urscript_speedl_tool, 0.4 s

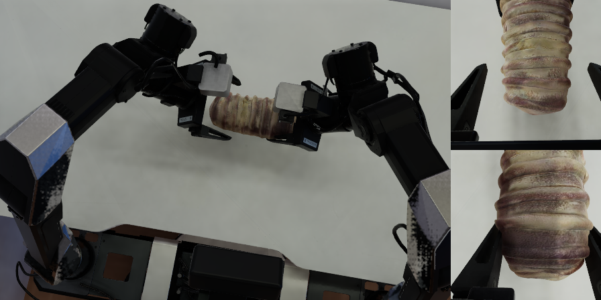R 88 772 217, -70 71 12, 17 -1 99, 65. L 6 750 230, 76 64 -14, -17 -1 -99, 97. Camera 914, 0 98 21, 100 0 0

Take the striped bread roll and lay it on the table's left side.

speedl(in_tool([0.000, 0.000, 0.000, 0.00, 0.00, 0.00]), a=5) # right
rq_move(190) # right
speedl(in_tool([-0.016, 0.000, 0.028, -0.01, 0.02, -0.02]), a=5) # left
rq_move(0) # left
